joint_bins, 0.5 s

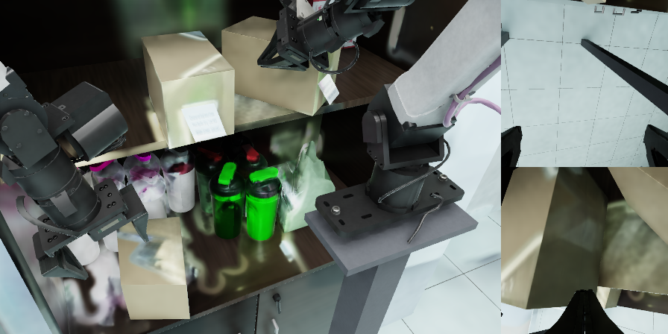R joints -8 61 24 -9 -35 10, 281 -252 563, 64 49 -59, 14 -84 -53, 0. L joints -62 104 35 -6 8 -70, 114 46 397, -1 -28 -96, 13 -95 28, 86. Camera -287 29 830, 72 -33 -61, -40 -92 3

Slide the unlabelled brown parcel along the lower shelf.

133 136 127 138 129 136 0 128 179 143 169 111 133 240
